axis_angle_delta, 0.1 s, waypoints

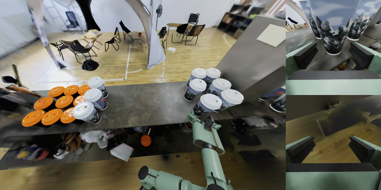R 719 -434 -728, 72 -1 -70, -2 -100 0, 75. L 847 125 46, 94 -7 -34, -7 -100 0, 73. Base. Camera 547 356 483, 56 24 -79, 38 -93 -1

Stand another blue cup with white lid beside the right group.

right position: 0.0 0.0 0.0; rotation: 0.33 -0.89 0.30 0.4
left position: -5.7 0.5 4.0; rotation: 0.24 -0.91 0.33 0.5; gripper: 7.5
base: 0.0 0.0 0.0
